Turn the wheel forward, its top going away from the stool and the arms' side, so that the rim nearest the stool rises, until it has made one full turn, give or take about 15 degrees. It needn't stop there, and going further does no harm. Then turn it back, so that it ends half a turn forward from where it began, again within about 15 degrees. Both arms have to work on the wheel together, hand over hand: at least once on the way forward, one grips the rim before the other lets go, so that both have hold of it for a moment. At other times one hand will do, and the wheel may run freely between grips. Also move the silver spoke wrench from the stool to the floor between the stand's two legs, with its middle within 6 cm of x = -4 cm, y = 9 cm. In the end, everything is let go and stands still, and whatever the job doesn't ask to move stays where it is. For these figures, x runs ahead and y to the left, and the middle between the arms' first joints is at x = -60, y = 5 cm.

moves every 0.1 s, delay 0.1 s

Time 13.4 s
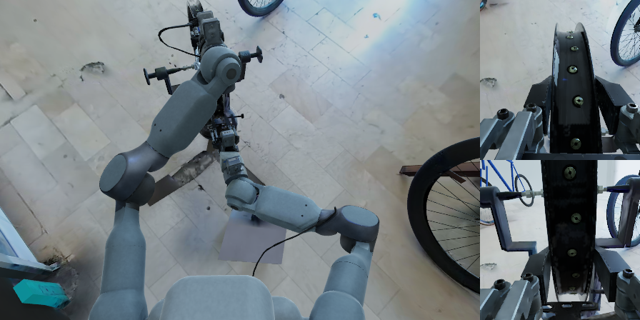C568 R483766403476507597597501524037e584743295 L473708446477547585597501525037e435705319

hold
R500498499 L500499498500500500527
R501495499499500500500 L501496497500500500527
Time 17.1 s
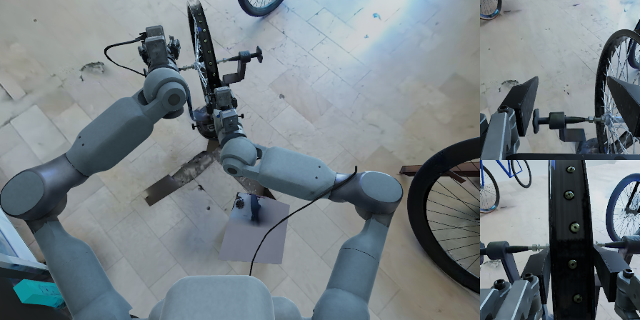C568 R482732410476523594597501525037e586710309 L446697426477544587597501525064e396682305

R504556480506500502500 L552503525
R503558485504500502500 L548506529499498500500
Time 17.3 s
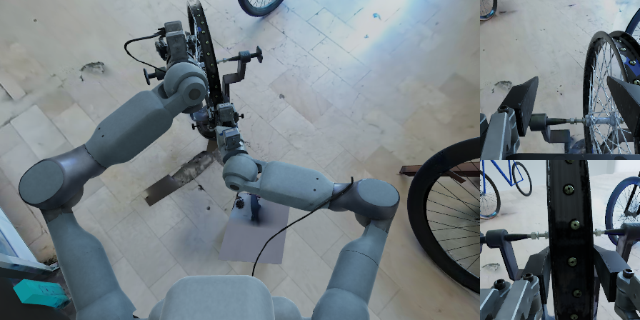C568 R483741406476516596597501524037e587717307 L458697430478543587597501524064e405680310

R501551492504500501500 L535515531498498499500
R500544497504500501500e493531490 L523519531
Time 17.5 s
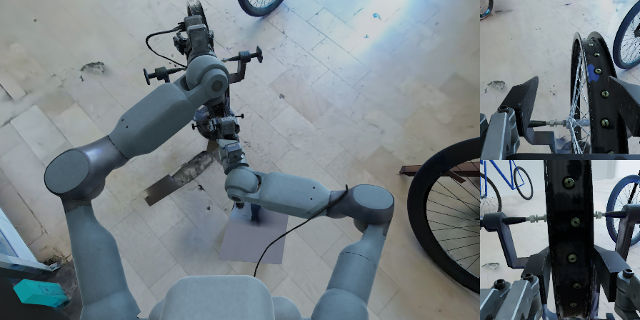C568 R483752403476513596597502524037e587723305 L469698436478545587597501524064e416680314

R500534500503500501500e493527491 L505521526498498500500
R500528502502500501500 L498520521
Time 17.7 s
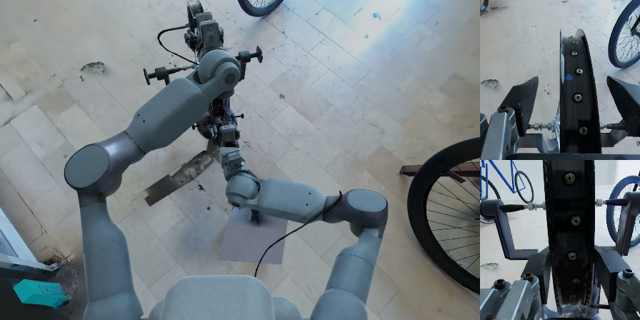C568 R483758403475510596597501525037e586728303 L473702440478545586597501525064e423681316

R500516502 L493512514500498500488
R500511502 L494508508500499500488
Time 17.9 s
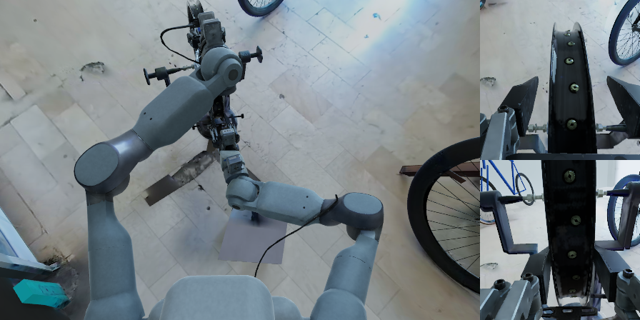C568 R483765403475508597597501525037e585732302 L474707445477547585597501525062e427683317

R500504501 L498500504501500500472
L498496502501500501479
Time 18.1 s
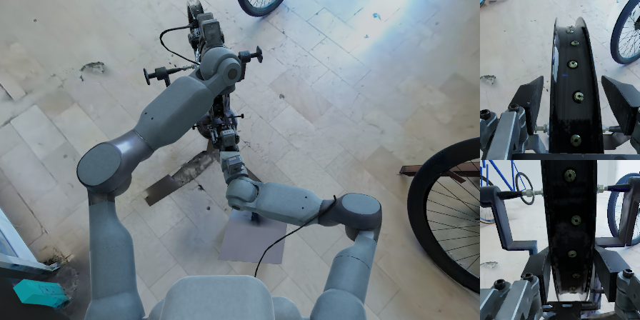C568 R483766403475508597597501525037e584733302 L473709446477548585597501525050e428684318

L499495502501500501486
L499495501
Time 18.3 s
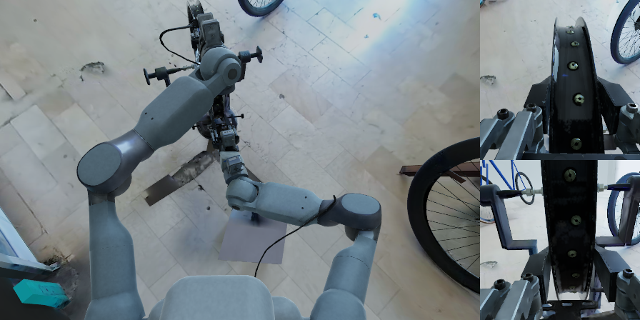C568 R483767403475508597597501525037e584733302 L473709446477548585597501525037e428684318

L499495501
L498495501
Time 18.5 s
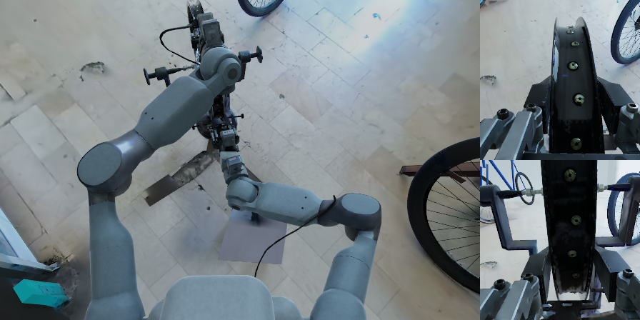C568 R483766403475508597597501525037e584733302 L473709446477548585597501525037e428684318

L498496501501499500506
L499496501
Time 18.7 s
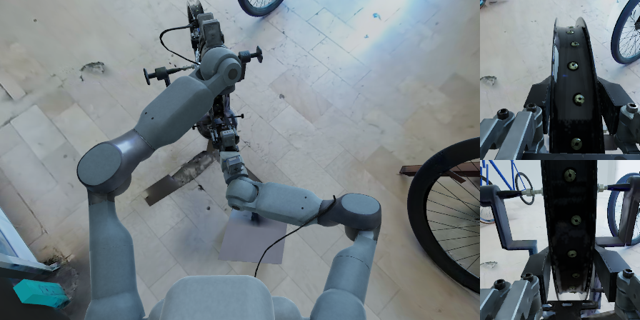C568 R483766403475508597597501525037e584733302 L473709446477547585597502525037e428683318

L499496501
L499497501
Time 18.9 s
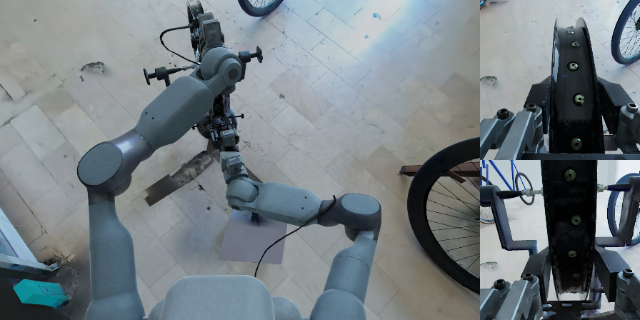C568 R483766403475508597597501525037e584733302 L473709446477547585597502525037e428683318

L499497501
R502500495501500500527 L500498498
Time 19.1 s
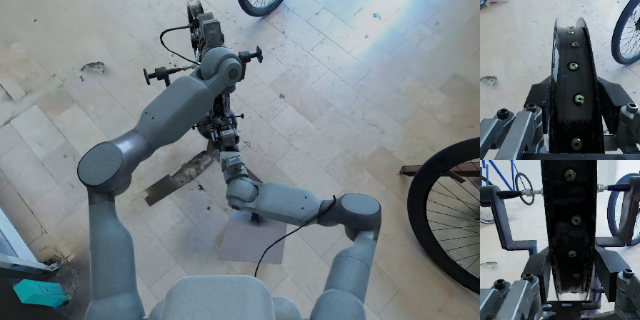C568 R483766403475507597597501525037e584733302 L473709446477547585597502526037e428683318

R504499490501500500527 L501498495
R517498482499500500519 L503500487
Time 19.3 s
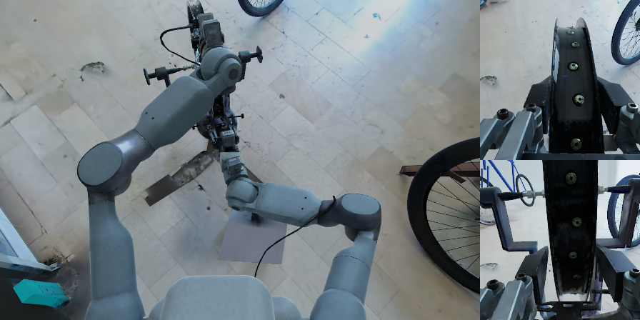C568 R483766402475507597597501525051e585733301 L473709446477547585597501526038e428683318

R530496477499501500506 L505501482
R549492485499501499500 L507505474
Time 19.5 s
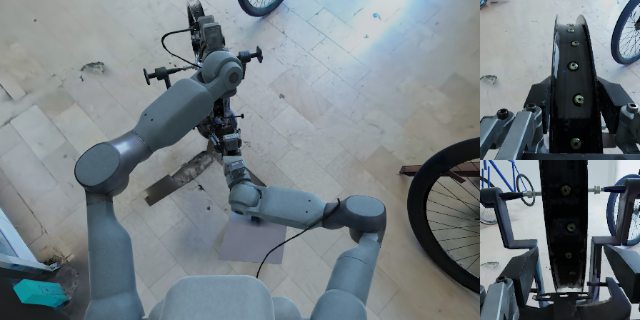C568 R485766400475507596597502525062e587733300 L474709444477547585597501526038e427683317

R559490493498499499500 L509509469
R572486506498500499500e554480462 L511516462
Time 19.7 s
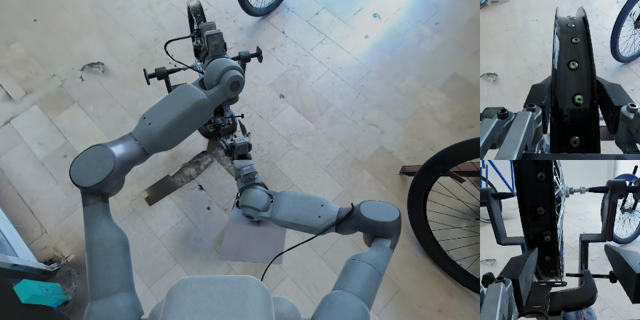C568 R497764396475509596597501525063e598729295 L475710437477547585597501526038e423684317

R572484512497501500500e549481460 L512521458
R573485517497501500500 L513531454
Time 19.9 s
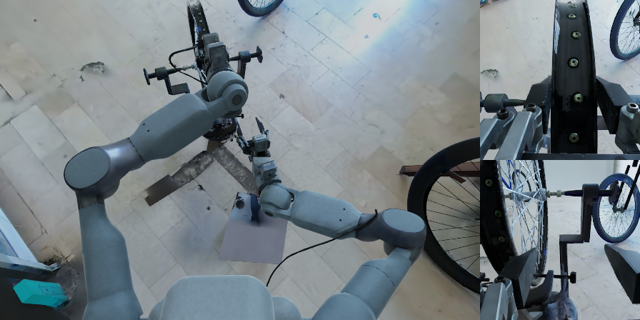C568 R512762397474511596597501526063e608725287 L477713430476546585596500526038e420685316

R572484520498501499500 L514540453
R572483522498501498500 L513550456e491510498
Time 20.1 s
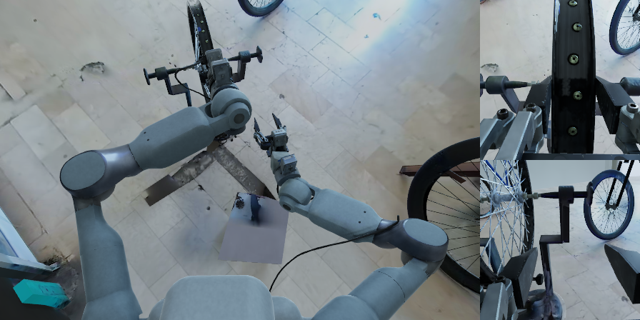C568 R525760400474513596597502526063e616720280 L479718421476546586596500527038e417688316

R572484524 L511557459e494510499
R563486522499502499500e516490475 L509562466498502501500
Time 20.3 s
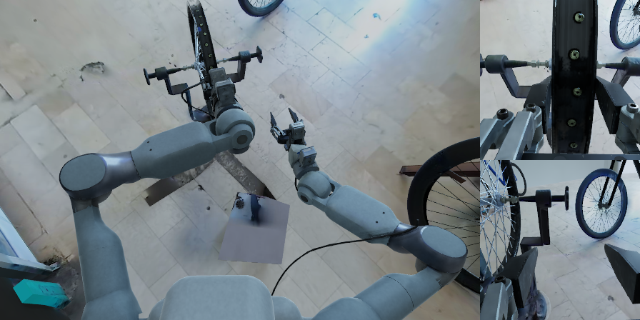C568 R535758403474515595596502526063e621716275 L481725415476545586596499527038e416689315

R554490519498502499500e511494481 L507566472497502501500
R536493512 L504564481497501501500
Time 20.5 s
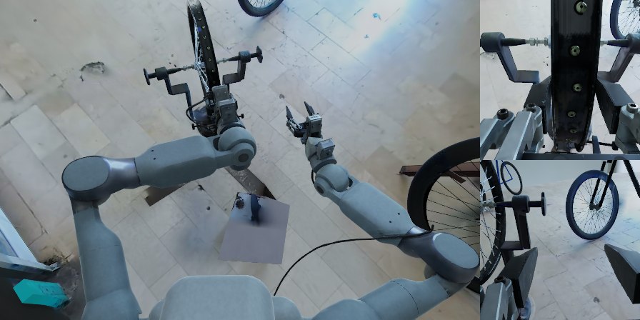C568 R550755408474516595597502526063e624713269 L483738407477545586596500526038e415694315

R527496508 L502559487
R512496504 L501550494e507514501
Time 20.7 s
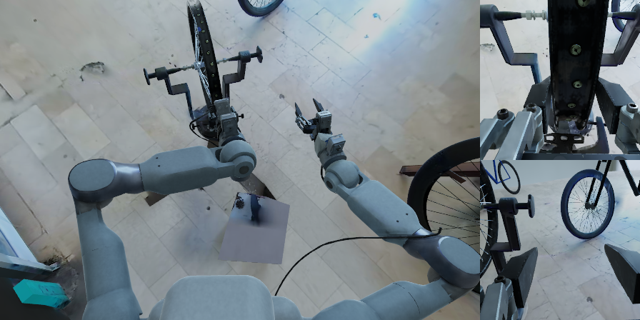C568 R556754410475517595597502526063e625712267 L483750404477546586597500526037e415698315

R507497502 L499544497e507510502
R504498501 L498534500
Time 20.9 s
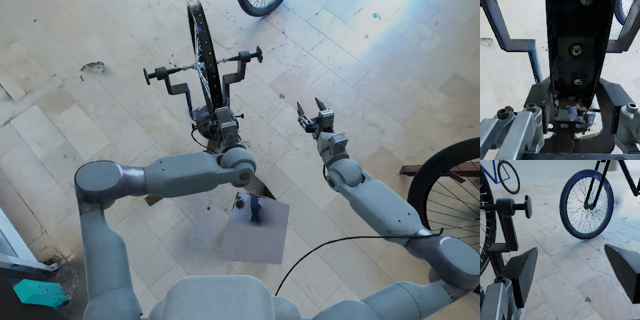C568 R558754410475517595597502525063e626712267 L483759403477546586597500526037e417701316

R504498501 L499528501
R504498501 L499520501
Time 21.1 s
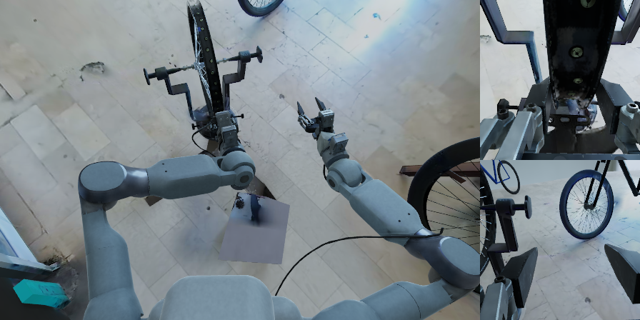C568 R558754410475517595597502525063e626712267 L483764404477546586597501526037e417703316

R503498500 L499514500
R503499500 L499508499e503496501
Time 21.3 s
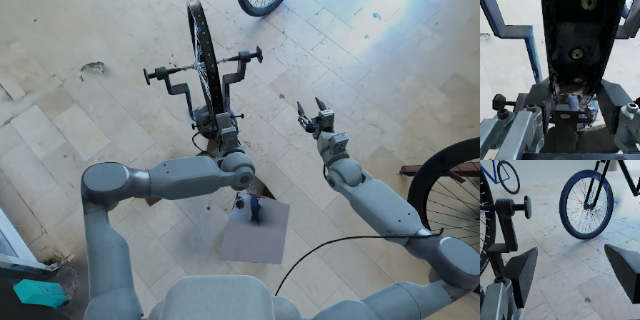C568 R558754410475517595597502525063e626712267 L483767404477547585597501526037e418704316

L500505499e503495501
L500503499
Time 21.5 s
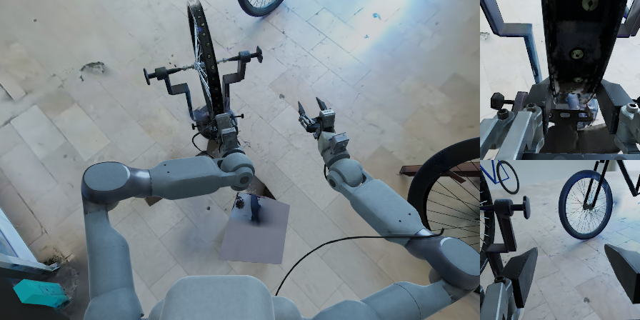C568 R559753410475517595597502525063e626712267 L483768404477547585597501526037e418704316

L500503498
L500503498
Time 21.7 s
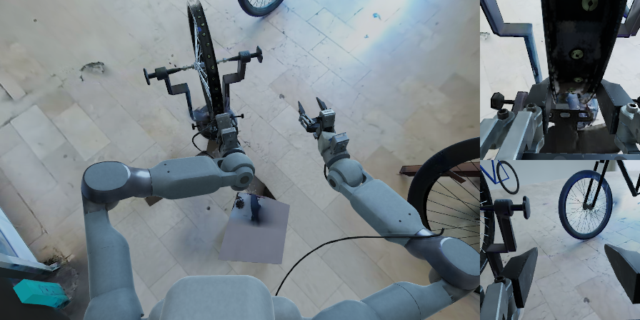C568 R559753410475517595597501525063e626712267 L483768404477547585597501526037e419703316

L500503499
L500503499
L500502499
L500502499
L500502499
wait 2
L500501498500500500527
L500501498500500500527
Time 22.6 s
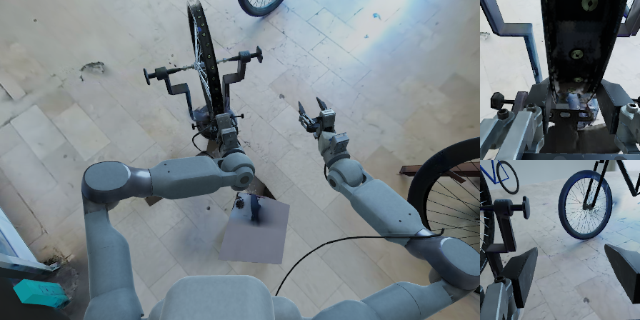C568 R559753410475517595597501525063e626712267 L483769404477547585597501526040e419703316

L503500493499502500519
L504499488499503499505
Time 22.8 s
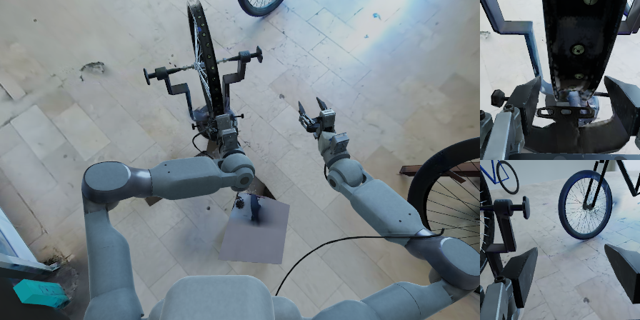C568 R559753410475517595597501525063e626712267 L483769403477547585597501525061e418704316

L508499473497508499500e485486496
L512499461496513498500e476482493
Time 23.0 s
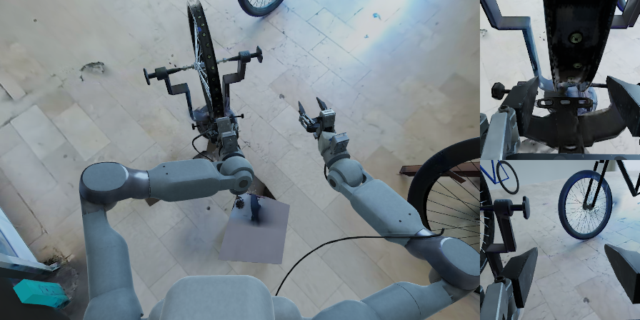C568 R559753410475517595597501525063e626712267 L484770399480549585597501522063e416703315

L518502448492520499500
L520507439489524500500
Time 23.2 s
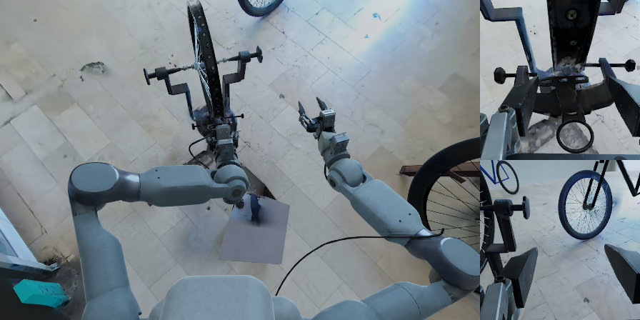C568 R559753410475517595597501525063e626712267 L486770391490553584599501512063e410699313

L519513437487525501500
L517520436486525502500
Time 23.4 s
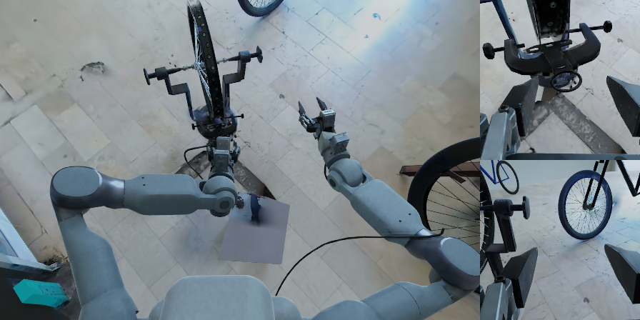C568 R559753410475517595597501525063e626712267 L489772382500558581600502498063e404697311

L515527439485522503500
L513532440484520503500e482508488
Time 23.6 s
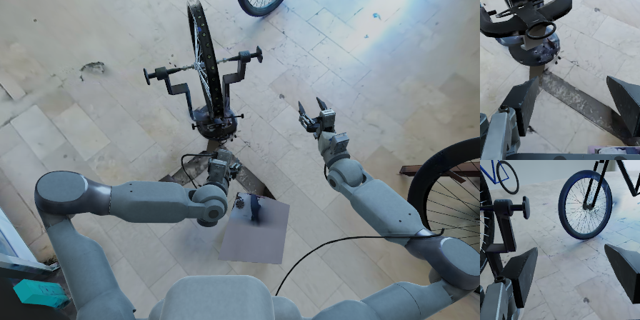C568 R559753410475517595597501525063e626712267 L493778365515569571597503476063e397695307

L513536444485518504500e490514493
L511542446485515505500
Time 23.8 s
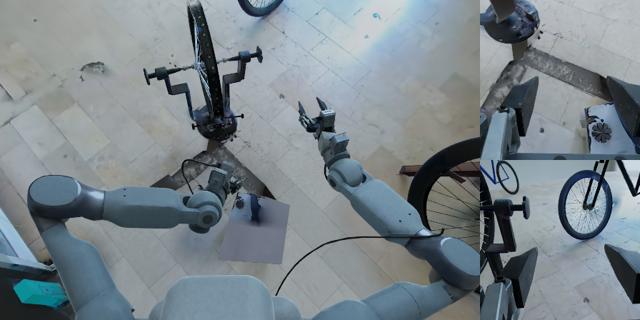C568 R559753410475517595597501525063e626712267 L495785353522577560593502462063e394696305

L511543454485512505491
L508543463486509505491
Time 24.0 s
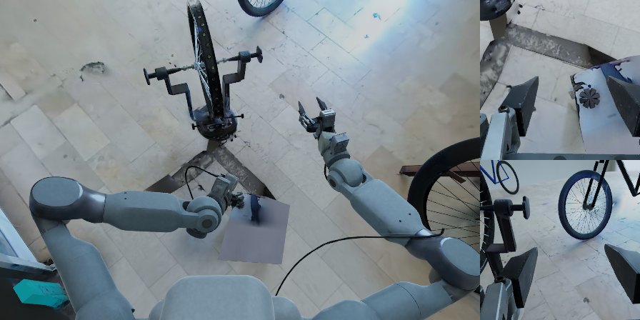C568 R559753410475517595597501525063e626712267 L497794342525584548588501452062e394699305

L505536477490505505493
L504532485492503505500e513519506
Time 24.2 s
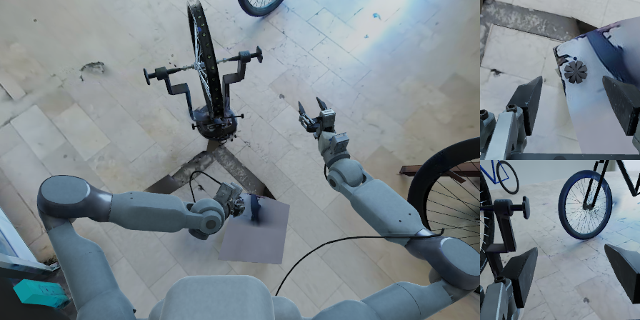C568 R559753410475517595597501525063e626712267 L498803335524589538585500447055e397701307

L503521493495501503500e509516503
L502513498497499501500
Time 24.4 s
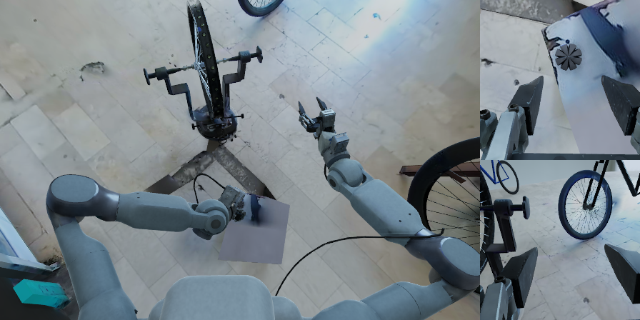C568 R559753410475517595597501525063e626712267 L499809332522592533584500446054e399705308

L501505501
hold
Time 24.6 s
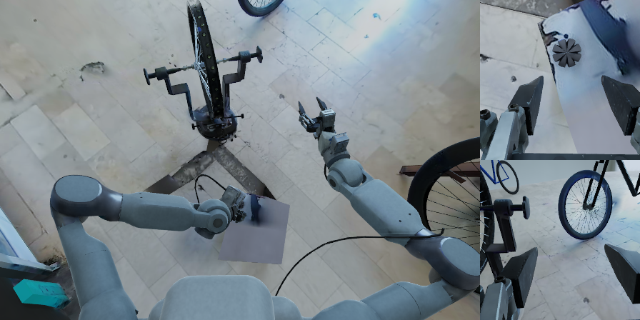C568 R559753410475517595597501525063e626712267 L499811332521593532584500446054e400706308

hold
hold
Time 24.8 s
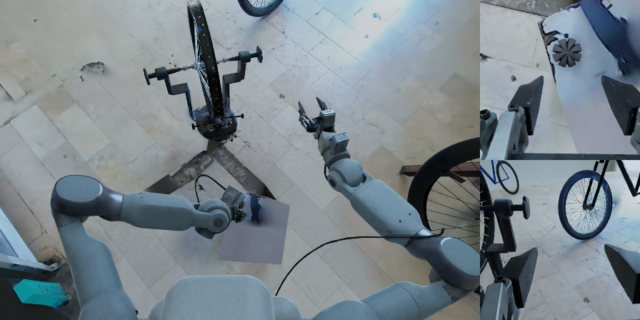C568 R559753410475517595597501525063e626712267 L499811332521593531584500446054e401706308

L502502504
L503505507
L505512511
